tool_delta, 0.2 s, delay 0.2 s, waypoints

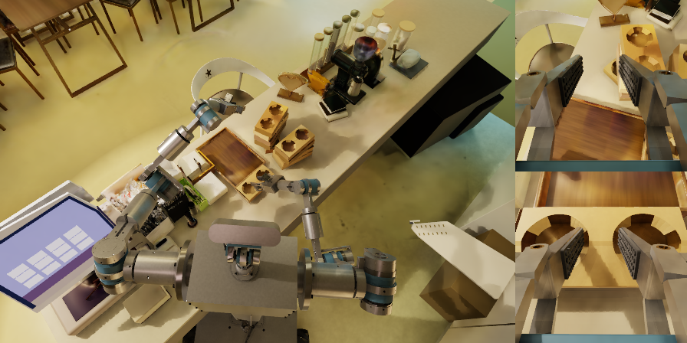R 13 1364 699, -47 75 46, 71 0 71, 39. L -70 1076 935, 35 70 62, 87 0 -49, 41. Camera 1406, 1 87 48, 100 -2 0

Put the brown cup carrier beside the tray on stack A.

R500500500501500500481 L500500500500500500501
